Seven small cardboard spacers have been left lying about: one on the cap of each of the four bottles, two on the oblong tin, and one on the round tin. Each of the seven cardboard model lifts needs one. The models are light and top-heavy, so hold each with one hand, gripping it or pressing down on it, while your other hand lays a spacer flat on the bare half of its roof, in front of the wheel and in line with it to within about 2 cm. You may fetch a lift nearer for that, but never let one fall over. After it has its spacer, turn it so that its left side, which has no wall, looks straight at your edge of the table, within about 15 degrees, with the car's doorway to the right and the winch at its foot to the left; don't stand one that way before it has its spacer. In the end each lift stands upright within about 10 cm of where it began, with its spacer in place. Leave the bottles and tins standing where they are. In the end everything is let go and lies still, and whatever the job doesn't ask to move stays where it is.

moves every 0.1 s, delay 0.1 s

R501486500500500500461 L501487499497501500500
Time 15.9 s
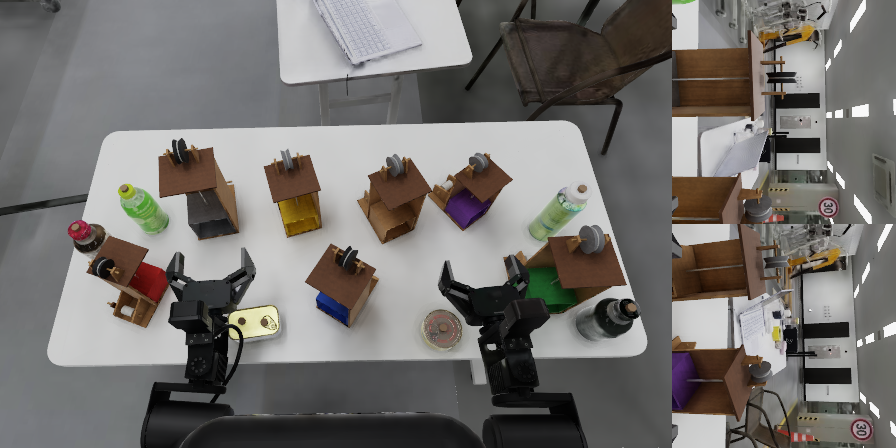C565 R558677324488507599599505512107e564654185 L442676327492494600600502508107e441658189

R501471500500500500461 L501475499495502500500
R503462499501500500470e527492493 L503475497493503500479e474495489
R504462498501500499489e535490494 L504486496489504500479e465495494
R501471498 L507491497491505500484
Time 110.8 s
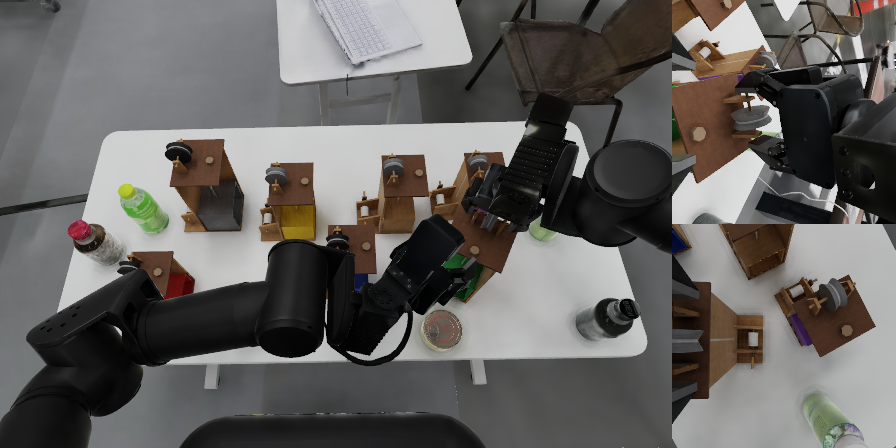C565 R561659330508598519591500459062e614584260 L539653313563547561570500428067e422634267

R514498503500483500490 L467489497
R514497503501483500490 L467490496
R513497502501482500490 L467491495
R513497502501482500490 L467491495
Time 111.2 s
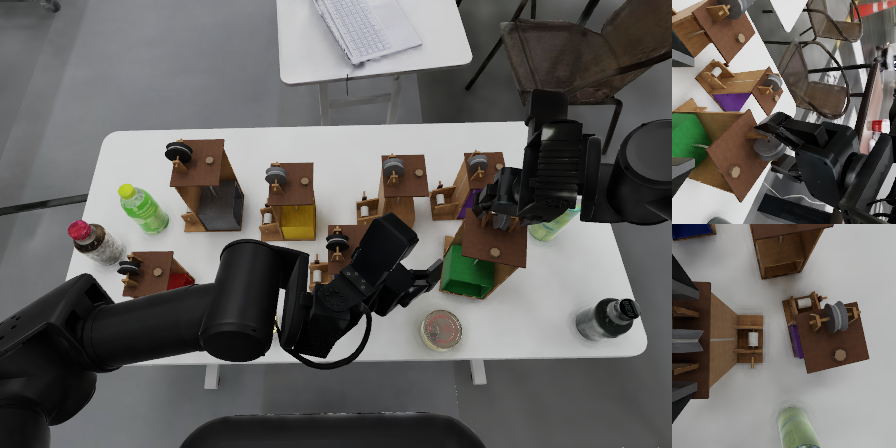C565 R565659330503598520598500483062e615583259 L528649311563547561570500428068e410631264

R512498502501483499490 L466490496
R512498501500483499490 L466490496
R511497501500482500490 L467490496
R510496501501482500490 L467490496e471489480
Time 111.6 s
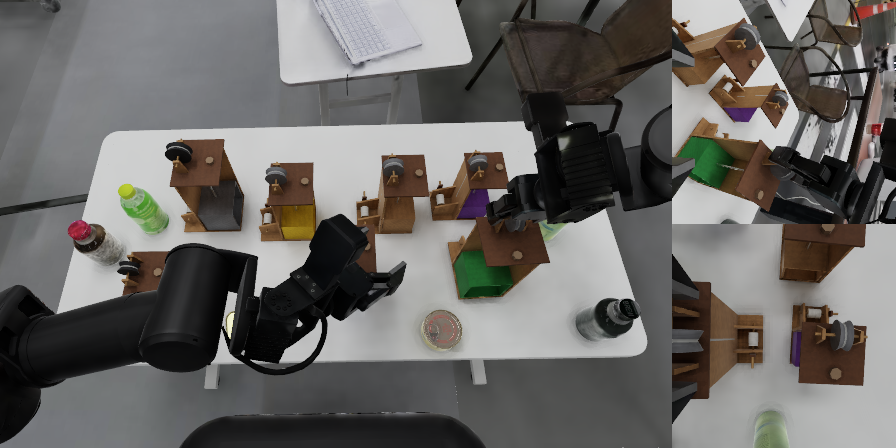C565 R570659329498598520599500514062e615581258 L512645309563547561569500428068e396626257

R509496501501482500490 L467490496e471487478
R509496500501481501490 L480495497
R508496499501482501490 L494498500
R508496498500482500490
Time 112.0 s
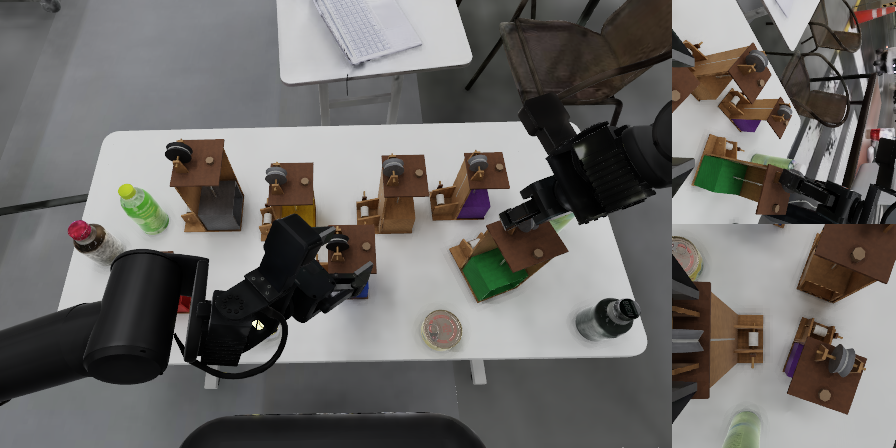C565 R574659329491598519591500541062e616581258 L504643308563547562570500428068e388622251

R509498496500481500490
R508497496501482500490
R508498494500482500490
R508498494500481500490
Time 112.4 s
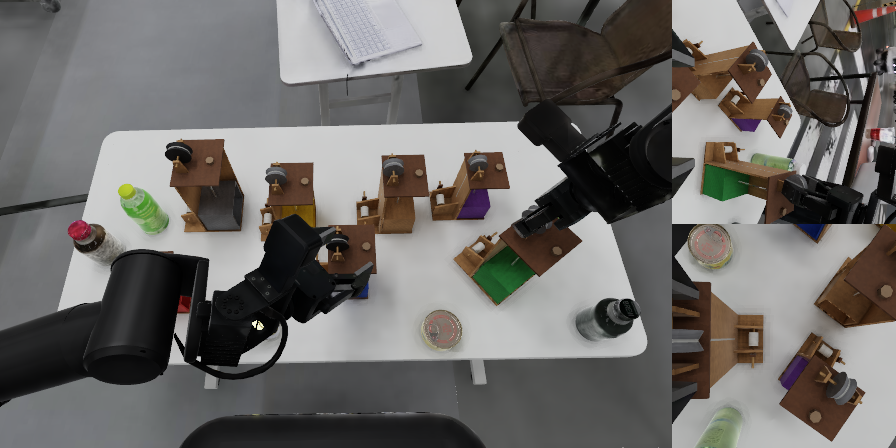C565 R577659328487598515576500565062e617580255 L504643308563547561570500428068e388622251

R508498494500482500490
R509498493500482500490
R510499494501481500490
R511499493500482500490
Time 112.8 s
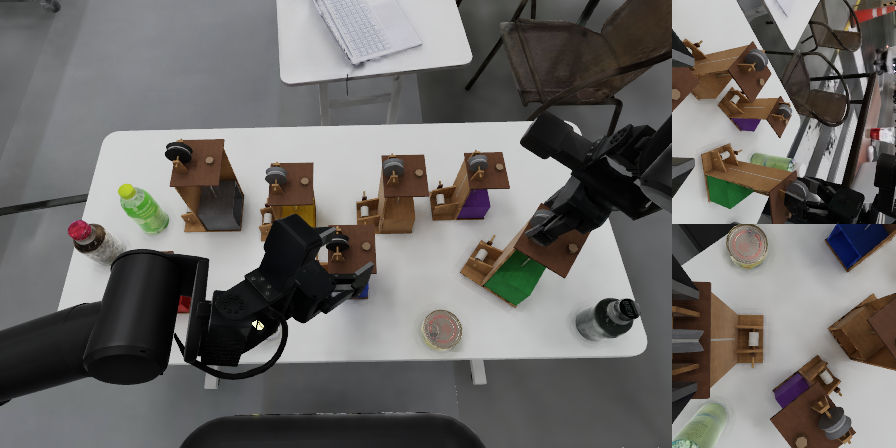C565 R580658325483598511554500584062e620579250 L504643308563547561570500428068e388622251

R510499492500482500490
R510499493501482500490
R511500492500482501490
R511499492500482501490
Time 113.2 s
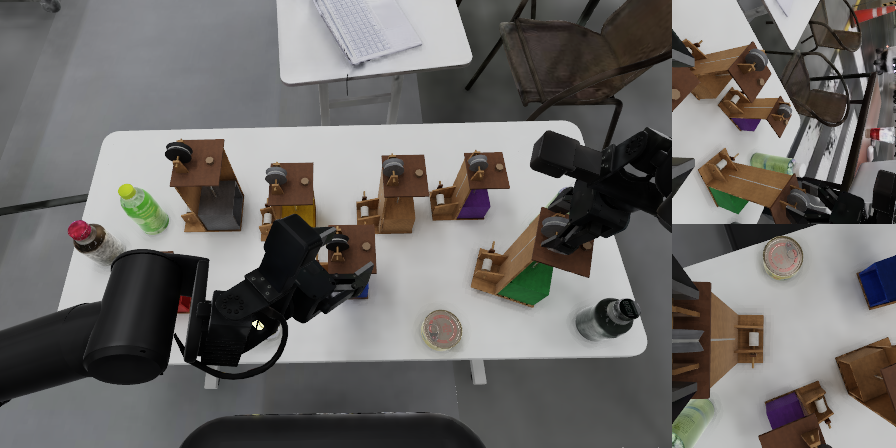C565 R584658322480598505527500596062e623580245 L504643308563547561570500428068e388622251

R512499492500483500490
R511501492500484500490
R511504493501484500490e504509490
R508507496501490500490e502509494
